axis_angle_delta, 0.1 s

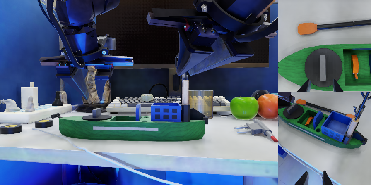R 256 -83 131, 75 30 -58, 38 -93 0, 17. L 394 76 90, 57 -4 -82, -10 -100 -1, 26. Camera -33 -16 111, 100 0 -4, 0 -100 0

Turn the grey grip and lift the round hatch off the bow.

right position: 0.0 0.0 0.0; rotation: -0.31 0.22 0.93 0.1; gripper: 1.6
left position: 1.0 -0.1 -1.5; rotation: -0.99 -0.01 0.14 0.6; gripper: 2.6
